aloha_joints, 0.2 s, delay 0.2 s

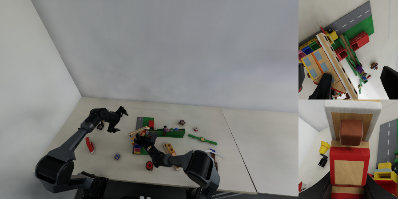R joints 63 106 -42 34 -42 27, 282 69 149, 72 59 -36, 25 -71 -66, 31. L joints -10 81 -65 -20 55 -73, 317 185 245, 33 -38 -87, 82 -33 46, 99. Camera -93 -7 906, 69 4 -72, 10 -99 3
[-0.183, 1.409, -1.140, -0.348, 0.953, -1.269, 0.99, 1.096, 1.849, -0.732, 0.593, -0.735, 0.466, 0.31]

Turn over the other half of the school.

[-0.061, 1.203, -0.905, -0.254, 0.845, -1.052, 1.00, 1.104, 1.842, -0.782, 0.503, -0.618, 0.293, 0.00]
